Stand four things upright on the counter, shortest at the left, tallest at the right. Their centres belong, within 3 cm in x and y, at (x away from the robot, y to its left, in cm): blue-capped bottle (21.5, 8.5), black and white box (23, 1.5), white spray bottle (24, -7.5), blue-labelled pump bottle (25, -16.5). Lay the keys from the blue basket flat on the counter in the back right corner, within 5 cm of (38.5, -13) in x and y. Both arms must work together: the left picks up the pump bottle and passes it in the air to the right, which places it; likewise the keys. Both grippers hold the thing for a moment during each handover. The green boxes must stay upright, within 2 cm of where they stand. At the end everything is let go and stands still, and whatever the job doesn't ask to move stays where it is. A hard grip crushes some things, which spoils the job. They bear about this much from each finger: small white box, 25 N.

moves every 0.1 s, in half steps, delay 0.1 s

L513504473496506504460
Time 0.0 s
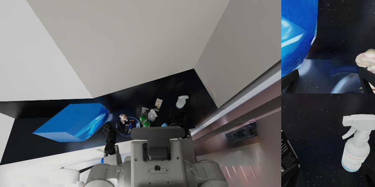C564 R566788352494536593600500507089e570777193 L445785324493534594595472517083e478761166

R498504498 L527506445492512508460
R498504498 L522506447492510508460e431460435
L524510457485514511480e402470447
L534510467481524519500e394480461
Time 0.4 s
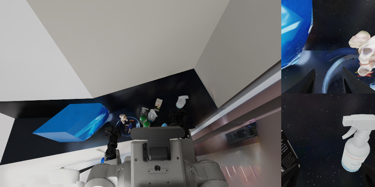C564 R566788352494536593600500507089e570777193 L449787316497540592596476514035e472757160

R512510505502502500500 L544508468479530521500
R526522511502506500500e510502506 L542512466479528519500
R539532516502510500500e510504510 L540518466479528519500
R541532518504510500500 L541516470481528519500
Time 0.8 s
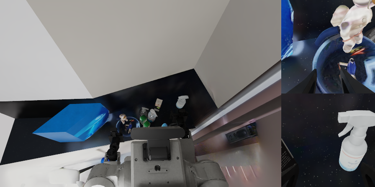C564 R571793354497535594600500503089e571777194 L459790310509555583600491495035e455755156

R543528520506510500500 L539516474481528519500
R541532520504510500500 L541518476479528519500
R537530520504510500500 L537520480481528519500
R533526520504508500500 L529516487485524515500
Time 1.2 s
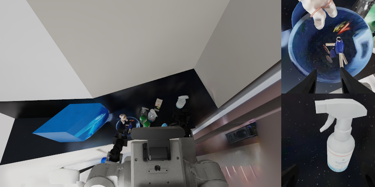C564 R579798357503532595600499497089e572778196 L466795304515567573598500479035e445754157

R521520515504506502500e507506514 L518512493489518514500
R513514515 L514514499494512510500e451512526
R509508516 L514514505496510506500e459512526
R505504516 L506516506496508506500
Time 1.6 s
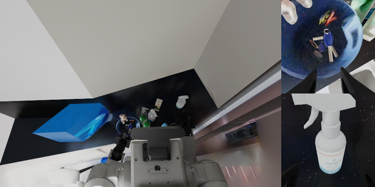C564 R582801359506531595600500494089e572779199 L471798303519572567595503470035e436756161

R503502514 L504514506496506506500
R503504512502502500500 L506512504496506506500
R503504512 L508512504496506504500
R503504512 L504512506498506506500
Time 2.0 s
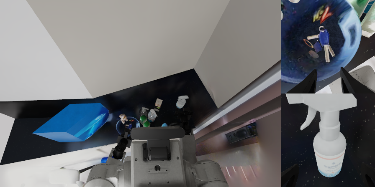C564 R583802362506531595600500494089e572780201 L472801303518575564594506466035e432758164

R504500510 L502508504498506504500e475506519
R502500506 L500504502e477502513
hold
L496500504
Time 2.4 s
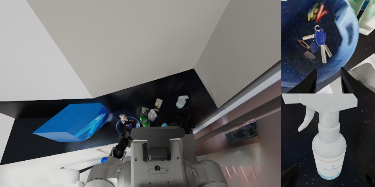C564 R583803363506530595600500494089e572781203 L473802304520575563593506464035e430759166

L496500502
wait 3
R501506526 L499516520
R502514550 L500532538
R503514562 L502540544502502502500
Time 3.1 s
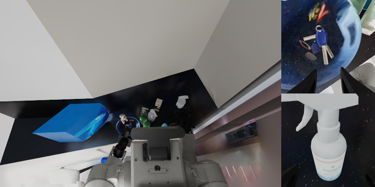C564 R584805368507531595600500493089e572782207 L472806308518576562593507464035e430761169

R503506558 L504532540
R500506542 L507524526
R499508532 L507522520
R499506520 L505518512
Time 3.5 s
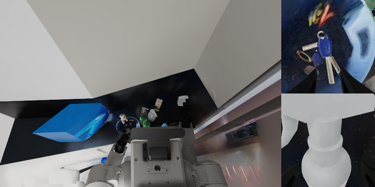C564 R584806376507530595600500493089e573784215 L473810313519575564593508463035e430765174

R499506512 L504516504
R500500506500500498460 L502514500496500498464
R498500504500500498460 L500512496496500498464
R498500502500500500460 L502510496498500498478
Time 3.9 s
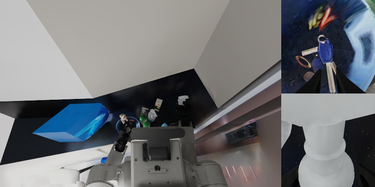C564 R584807377507530595600500493064e573784217 L473811314519575563593508463008e431766176

R500500500500500500460 L504506496498500500492
R498500500500500500460 L502504496498500500492e494500502
R498500500500500500460 L500504496498500500492e492498502
R494478494500496500490 L501486488
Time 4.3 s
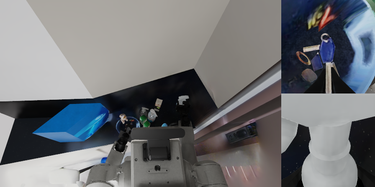C564 R584807377507530595600500493064e573784216 L473811314519575564593508464008e430766176

R489456485500494500490 L497466482
R492460490 L501450480502506500492
R496472498 L507448482506510498492
R498490502 L505458484504512500492
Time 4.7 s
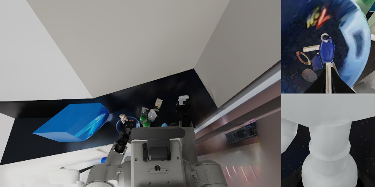C564 R584803375505531595600499494064e574784215 L474805310521576562591507460008e428764174

R498492502 L503466488504508500492
R500492502 L508472492506510498492
R498490502 L512478495506514498492
R500492502 L514482495504514500492e447486516
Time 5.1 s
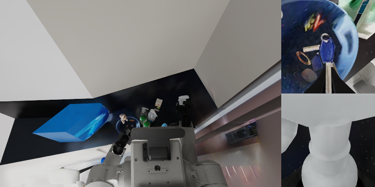C564 R583803375505531595600499495064e574784215 L475802307527575560588507453008e420761174

R500492502 L512480497506512500492
R500494500 L514480499506514498492
R500496500 L510478502508514500492
L506482504506508500492
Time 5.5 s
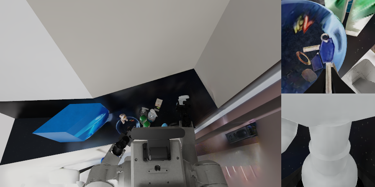C564 R583802375505531595600500495064e574784215 L478801306532575559584507446008e414759175

L504482506506504500492
L506486506
L506486506
L504486508
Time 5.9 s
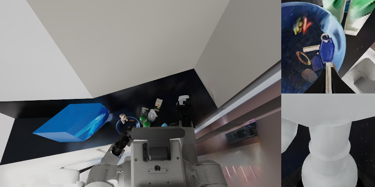C564 R583802375505530595600500495064e574784215 L478800306532574559583508445008e412758177

L504486508
L502488506
L502494502
hold
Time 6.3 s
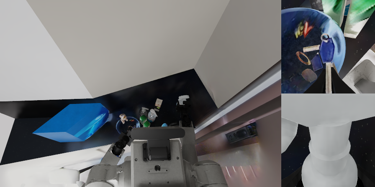C564 R583802375505530595600500495064e574784214 L478799306533573560583508445008e412759177

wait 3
R481502477500488500490
R460502454500478500490
R453506436498472498490
R457514430496474498490
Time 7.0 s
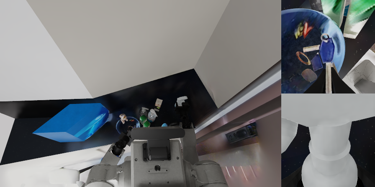C564 R575802367491531595600500510064e579781208 L478799306533573560583508445008e412759177

R461510436498476500490
R464502448500478500490
R477500467500486500490
R483502473500488498490
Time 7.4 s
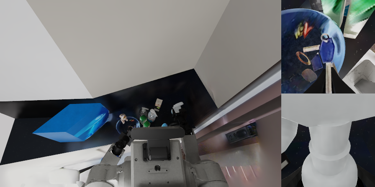C564 R569803359479531593597500523064e584778200 L478799306533573560583508445008e412759177

R481502475502490500490
R483504475500490500490
R485506479500492500490
R489504483500492500490
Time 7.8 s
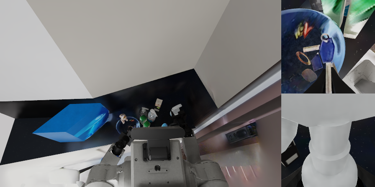C564 R566804354473531591596500529064e587776197 L478799306533573560583508445008e412759177

R494506492
R496510496
R498514496
R498516496498498500490
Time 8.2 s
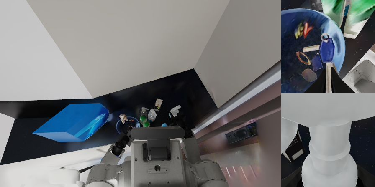C564 R565806353470530591595500531064e588776196 L478799306533573560583508445008e412759177

R498516496
R498510498
R500506500
R500504500
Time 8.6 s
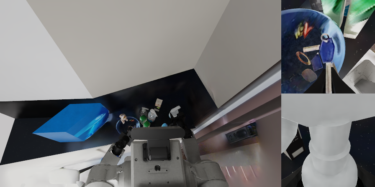C564 R565807353470530590595500532064e589776196 L478799306533573560583508445008e411758177

R500504498
R500506500
R500504500
R500504500
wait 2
R500502500500500500518 L514484501502516498492
R500502500500500500518 L528468501506532498492
R509494474500500500517 L532456507510540500492
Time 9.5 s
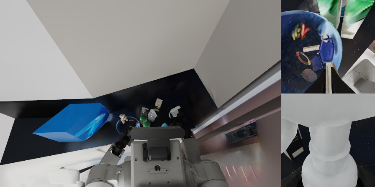C564 R565806353470530590595500532080e589774194 L483795305542571556575507434008e405757182

R518484449 L530456511510540500492
R515470431500490496500 L530460511510540500492
R509466428498478490500 L532462511510540500492
R506474456500482492500 L518476511508524502492
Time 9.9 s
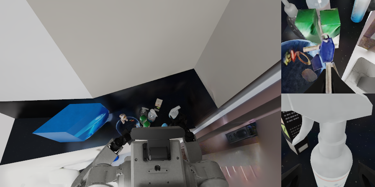C564 R566800342463531588592497540081e595770188 L489788307556568547555511417008e392755195

R503472468500478490505 L517476513508524502492
R491464470501470488505 L530476509506532500492
R484454461501462486500 L542472510506542498492
R490456463503462484500 L531472527512538501492
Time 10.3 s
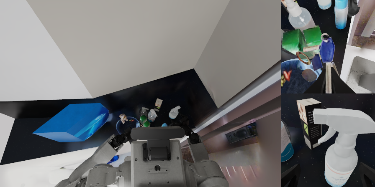C564 R564793336448533579581490558085e608763187 L496783307567566536535514408008e386755208

R484460463503462484500 L535478528512540501492
R478460463503462484500 L541480520510542500492
R474460465503462484500 L543480526510542500492e500514594
R474460465503462484500 L541482528510540500492e508516594
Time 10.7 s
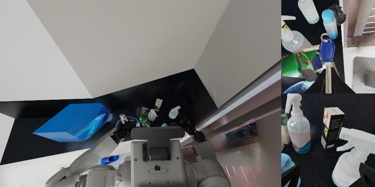C564 R559785330433538564562482576085e622757190 L504781309574564521511519402008e384756223

R487476479502478490500 L531486525508530500492e509514574
R483478479502478490500e533482518 L535486526510532500492e517516575
R473474469500470490500 L543486526510536500492
R466466462501462486500 L547486530508538498492
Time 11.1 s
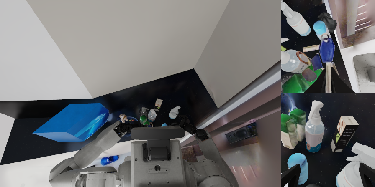C564 R554780324424542550545478587085e632752195 L511779310577564505487523404008e388759238

R469458469503462484500 L549484532510538498492
R471462473505464486500 L547484532510536498492
R475470477503470488500 L543486528508530498492
R479480479502474490500 L535488524506524498492
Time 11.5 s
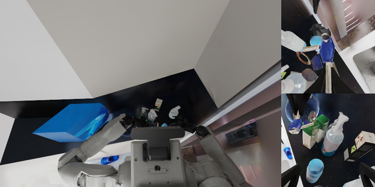C564 R549773319419547535525474593085e640748202 L518777314577563491466528410008e393762250

R488488489502486494500 L519494517504512500492
R490494496502490496500 L515496513502510500492
R484498493500490496500 L516498507500512500492
R482496493500490496500 L516498511502512500492
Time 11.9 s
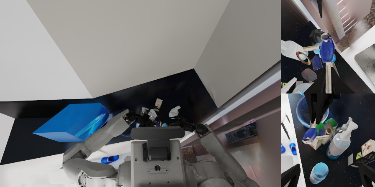C564 R546772317417549527515473595085e644746207 L522777315575564484457529415008e397763257

R488494497502492496500 L517494513502508498492
R488496497502492496500 L514496509502510500492
R486498495500492496500 L514498507502510500492
R486496495500492496500 L514496509502510500492
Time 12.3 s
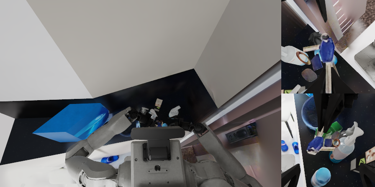C564 R543771316417551523509472596085e645746211 L524777316575564480452531418008e400764261

R494496498500494498500 L512496509
L506498508
hold
hold
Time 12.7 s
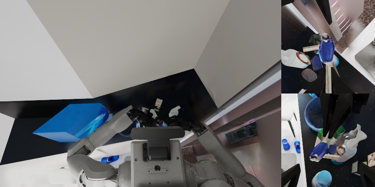C564 R542771315417552521507472596085e645747213 L526776317574564479450532420008e401764264

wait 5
R486508501500500498500
R474514503500498496500
R472512507502498496500
R479504513502498496500
R489504512
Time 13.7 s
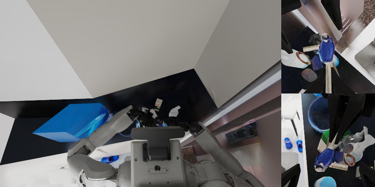C564 R537773315418554518503472596085e645748216 L526776317574564479450532420008e401764264

R490504510
R490506508
R488510507
R488506507
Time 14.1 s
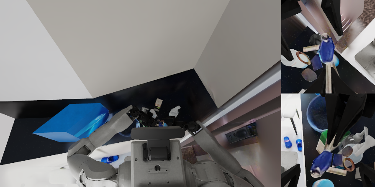C564 R535775316418555518502472596085e644750218 L526776317574564479450532420008e401764264

R488506507
R490504508
R496502508502502500460
R500500506502502500460
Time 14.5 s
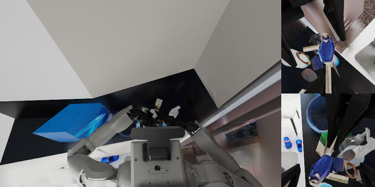C564 R533775316418555518502472596072e643752219 L526776317574564479450532420008e401764264

R500500504500502500460
R500500502500502500460
R500500502500502500460
R500500502500500500460
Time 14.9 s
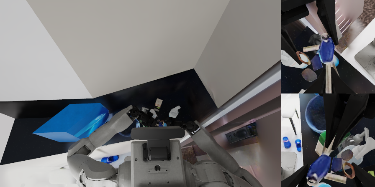C564 R533775316418555518503472596061e643752219 L526776317574564479449532420008e401764264

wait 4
L500500500500500500529
L500500500500500500529
L498502498500500500525
L498502498500500500506
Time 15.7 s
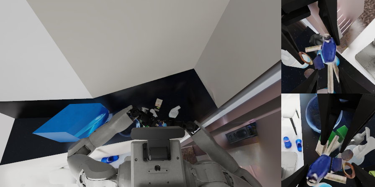C564 R533776316418555518503472596061e642752219 L526776317574564479450532420035e401764264

hold
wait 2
R524492509500514504490 L484486503
R547484520500528506490 L470474509
R561486519498536508490 L458462506494496500500
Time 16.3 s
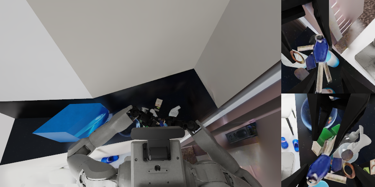C564 R537772318418552524510472595061e642751215 L526772318576561479451534420036e400763263

R569492527500542506490 L444470499488492505500
R565492521498538508490 L458470492484482501500
R555492513495536512490 L475470477482478497500
R553494512495536512490 L483478467478478495534
